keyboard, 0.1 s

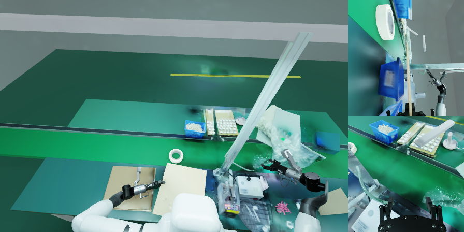R 635 970 473, -36 61 71, 90 1 44, 71. L -60 1144 406, 95 9 30, 8 -100 3, 4. Camera 1248, 1 73 68, 100 -1 0

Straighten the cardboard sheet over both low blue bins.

L> f3 x4
